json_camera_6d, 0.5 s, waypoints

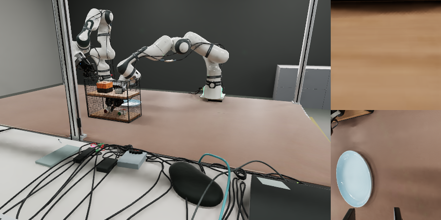R -554 -252 1755, 60 80 -3, -69 54 48, 45. L -370 -4 1487, -30 79 -54, -93 -10 36, 31. Camera 468, 0 -96 -29
{"right": {"position": [-0.554, -0.252, 1.755], "rotation": [-0.395, 0.268, -0.879, -0.695, 0.539, 0.477], "gripper": 0.045}, "left": {"position": [-0.370, -0.004, 1.487], "rotation": [-0.229, -0.610, -0.758, -0.926, -0.103, 0.362], "gripper": 0.031}}

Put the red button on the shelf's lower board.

{"right": {"position": [-0.554, -0.252, 1.755], "rotation": [-0.395, 0.268, -0.879, -0.695, 0.539, 0.477], "gripper": 0.045}, "left": {"position": [-0.370, -0.004, 1.487], "rotation": [-0.229, -0.610, -0.758, -0.926, -0.103, 0.362], "gripper": 0.056}}
